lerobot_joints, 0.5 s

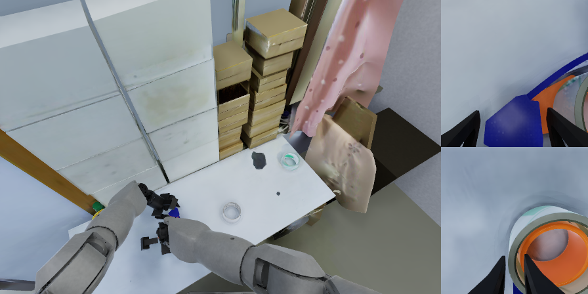R joints -26 9 81 43 20 -35 38, 347 265 56, 1 18 -98, 97 22 5, 17. L joints 25 25 -42 -30 -17 -38 62, 478 258 46, -17 -62 -76, -97 25 1, 61. Torso joints -170. Base. Camera 160 62 1031, 57 -1 -82, 0 -100 1
{"right_j1.pos": -26.3, "right_j2.pos": 8.9, "right_j3.pos": 80.9, "right_j4.pos": 42.6, "right_j5.pos": 20.5, "right_j6.pos": -35.1, "right_j7.pos": 38.3, "right_grip.pos": 19, "left_j1.pos": 25.1, "left_j2.pos": 24.6, "left_j3.pos": -42.0, "left_j4.pos": -30.1, "left_j5.pos": -17.0, "left_j6.pos": -38.0, "left_j7.pos": 61.9, "left_grip.pos": 68, "t1.pos": -170.0, "forward.pos": 0.0, "left.pos": 0.0, "turn_left.pos": 0.0}

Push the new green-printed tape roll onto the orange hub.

{"right_j1.pos": -26.7, "right_j2.pos": 7.3, "right_j3.pos": 81.3, "right_j4.pos": 47.8, "right_j5.pos": 20.4, "right_j6.pos": -38.2, "right_j7.pos": 40.6, "right_grip.pos": 18, "left_j1.pos": 23.2, "left_j2.pos": 26.9, "left_j3.pos": -40.9, "left_j4.pos": -38.2, "left_j5.pos": -15.3, "left_j6.pos": -33.6, "left_j7.pos": 64.0, "left_grip.pos": 69, "t1.pos": -170.0, "forward.pos": -0.1, "left.pos": -0.1, "turn_left.pos": 0.0}
